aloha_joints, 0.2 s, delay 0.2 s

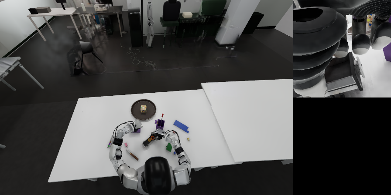R joints -20 -29 23 14 -32 -19 28, 318 -25 43, -16 53 -83, -81 -55 -20, 35, tips -8 -77 132, -9 -125 132, 4 -79 86, 19 -84 84, 33 -87 74. L joints -51 43 -29 20 47 -44 -35, 368 107 134, 22 13 -97, 52 -85 0, 24, tips -11 78 134, -13 115 134, -1 79 85, 14 83 83, 28 83 77. Camera -73 42 1062, 64 -2 -77, -6 -100 -2
[-0.897, 0.756, -0.506, 0.347, 0.822, -0.772, -0.617, 0.28, -0.011, 0.078, 0.134, -0.013, 0.115, 0.134, -0.001, 0.079, 0.085, 0.014, 0.083, 0.083, 0.028, 0.083, 0.077, -0.357, -0.505, 0.404, 0.239, -0.559, -0.324, 0.487, 0.41, -0.008, -0.077, 0.132, -0.009, -0.125, 0.132, 0.004, -0.079, 0.086, 0.019, -0.084, 0.084, 0.033, -0.087, 0.074]

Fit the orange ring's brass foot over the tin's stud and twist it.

[-0.897, 0.756, -0.506, 0.347, 0.822, -0.772, -0.617, 0.28, -0.011, 0.078, 0.134, -0.013, 0.115, 0.134, -0.001, 0.079, 0.085, 0.014, 0.083, 0.083, 0.028, 0.083, 0.077, -0.357, -0.509, 0.398, 0.230, -0.555, -0.305, 0.500, 0.47, -0.008, -0.077, 0.132, -0.009, -0.125, 0.132, 0.004, -0.079, 0.086, 0.019, -0.084, 0.084, 0.033, -0.087, 0.074]
